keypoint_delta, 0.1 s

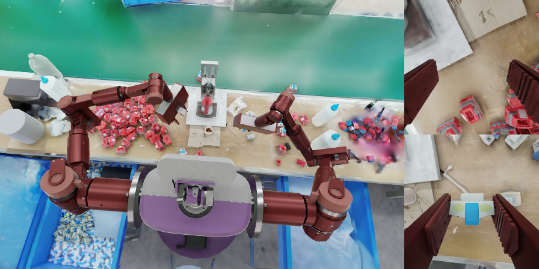R 209 1045 389, -16 96 22, 97 20 -16, 37. L -89 1045 446, 24 97 -8, -51 6 -86, 64. Camera 1148, 1 95 32, 100 -1 0

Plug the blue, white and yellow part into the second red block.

R500500500514503498486497502 L401537600557492501477501534
